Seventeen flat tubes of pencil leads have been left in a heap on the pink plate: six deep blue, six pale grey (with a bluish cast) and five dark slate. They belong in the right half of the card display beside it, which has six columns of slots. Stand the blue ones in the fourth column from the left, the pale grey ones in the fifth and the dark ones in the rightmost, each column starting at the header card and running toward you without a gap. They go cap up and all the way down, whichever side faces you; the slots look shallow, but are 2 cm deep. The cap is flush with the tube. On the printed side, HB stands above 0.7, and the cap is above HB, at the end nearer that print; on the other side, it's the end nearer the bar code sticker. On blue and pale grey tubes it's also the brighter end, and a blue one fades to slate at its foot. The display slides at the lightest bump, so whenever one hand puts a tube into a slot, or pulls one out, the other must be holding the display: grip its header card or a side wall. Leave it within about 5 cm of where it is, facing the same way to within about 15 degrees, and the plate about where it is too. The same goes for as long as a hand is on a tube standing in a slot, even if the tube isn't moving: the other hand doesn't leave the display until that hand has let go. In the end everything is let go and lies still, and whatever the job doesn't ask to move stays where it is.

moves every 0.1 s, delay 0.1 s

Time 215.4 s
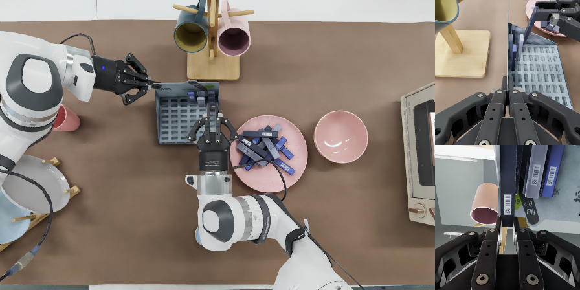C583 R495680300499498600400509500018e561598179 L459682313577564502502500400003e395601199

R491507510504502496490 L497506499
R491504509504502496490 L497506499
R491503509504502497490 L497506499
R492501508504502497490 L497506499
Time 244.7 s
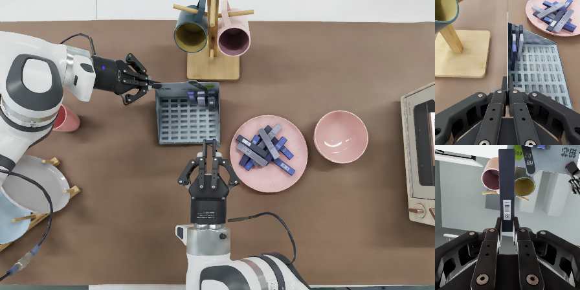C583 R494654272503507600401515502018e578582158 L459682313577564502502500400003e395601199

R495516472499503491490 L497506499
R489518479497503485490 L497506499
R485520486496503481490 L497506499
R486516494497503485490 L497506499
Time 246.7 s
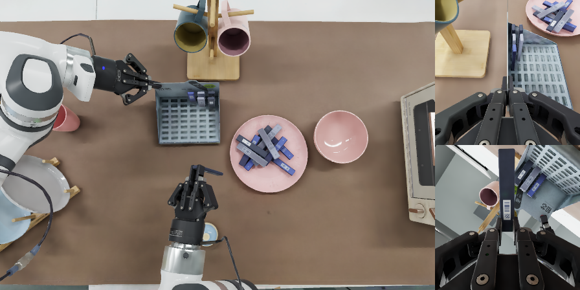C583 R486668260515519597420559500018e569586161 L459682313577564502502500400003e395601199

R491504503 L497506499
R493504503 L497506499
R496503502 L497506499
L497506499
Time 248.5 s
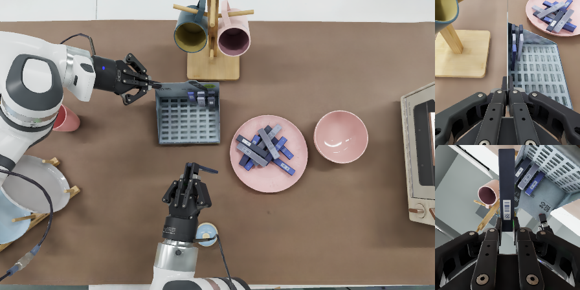C583 R483669261516518597420560502018e566588164 L459682313577564502502500400003e395601199

R502501499e501499499 L497506499
Re501500499 L497506499
Re500500500 L497506499
Re500500500 L497506499
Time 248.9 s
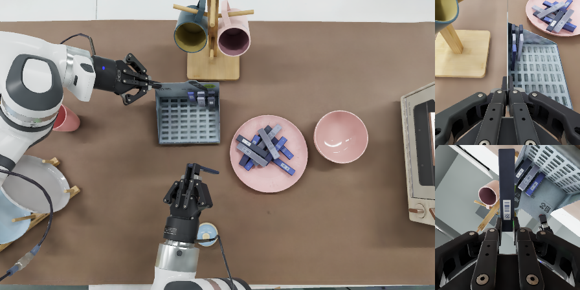C583 R484669261516518597420560502018e566588163 L459682313577564502502500400003e395601199

L497506499
L497506499
L497506499
L497506499
L497506499
L497506499
L497506499
L497506499
L497506499
L497506499
L497506499
L497506499
L497506499
R501503501493501504490 L497506499
R502507501486502508490 L497506499
R502507503481503511490 L497506499
R502505506479503512490 L497506499
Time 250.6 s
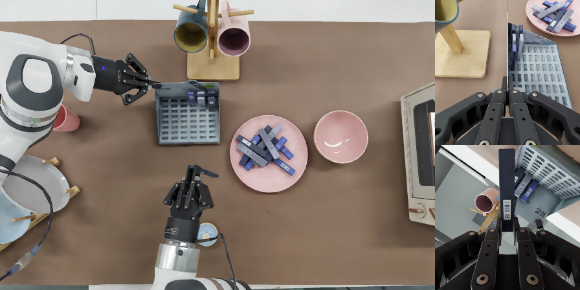C583 R484672260516528595417556498018e568587163 L459682313577564502502500400003e395601199

R501505507478503512490 L497506499
R501507507478504511490 L497506499
R500509507478504511490 L497506499
R500511506478505510490 L497506499
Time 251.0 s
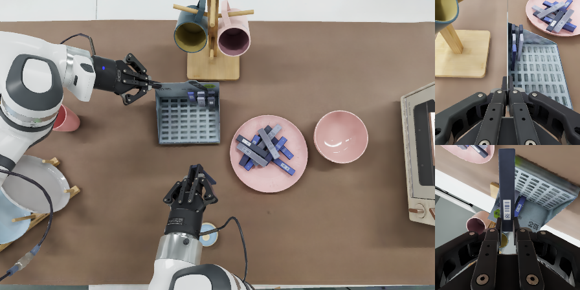C583 R485674260515552584410542490018e573584162 L459682313577564502502500400003e395601199

R500513507478505510490 L497506499
R500514507477506509490 L497506499
R500515507477506509490 L497506499
R500515507477506508490 L497506499
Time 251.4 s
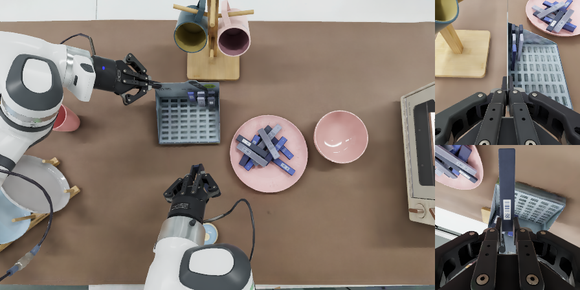C583 R486678260512573568405527488018e575584163 L459682313577564502502500400003e395601199

R499517507477506508490 L497506499
R499519507477507507490 L497506499
R497523508476507507490 L497506499
R495526508476507506490 L497506499
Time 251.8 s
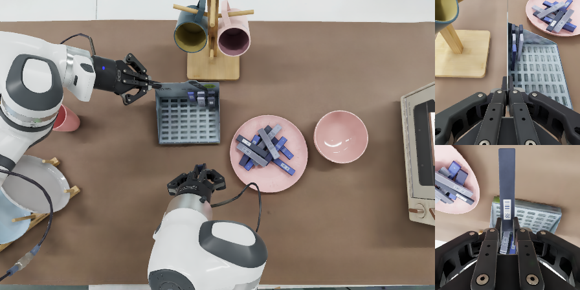C583 R488680259508588548401514491018e577584165 L459682313577564502502500400003e395601199

R494530508475507505490 L497506499
R494532507474508504490 L497506499
R494534505473508504490 L497506499
R494534505472508504490 L497506499
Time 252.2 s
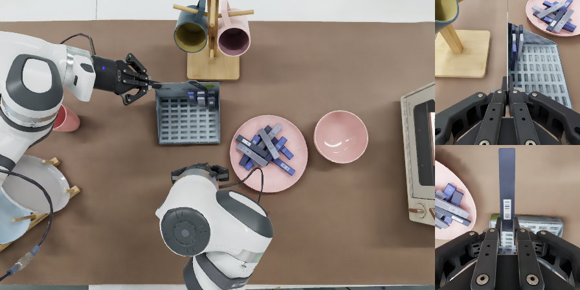C583 R489685260503597525400504498018e576587171 L459682313577564502502500400003e395601199

R494537505473507503490 L497506499
R494540505474506502490 L497506499
R493542504481504501490 L497506499
R492543503486502501490 L497506499
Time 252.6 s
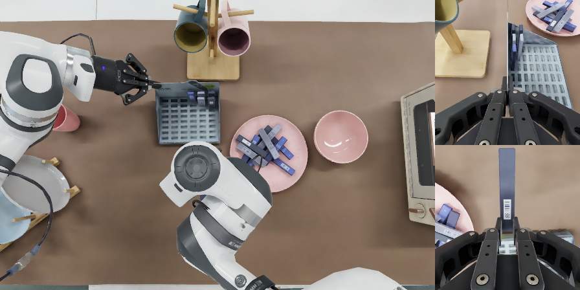C583 R490693261500600503400500506018e574592180 L459682313577564502502500400003e395601199

R492534500490500500490 L497506499
R493529498493499500490 L497506499
R493525499495499500490 L497506499
R494520500496499500490 L497506499
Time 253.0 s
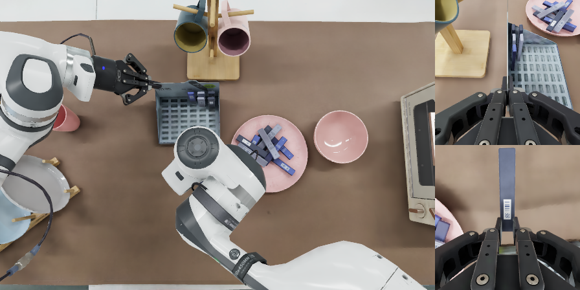C583 R489702261500600496400501508018e572596186 L459682313577564502502500400003e395601199

R495521501496499500490 L497506499
R495521501497499500490 L497506499
R495521501497499500490 L497506499
R496522501497499500490 L497506499
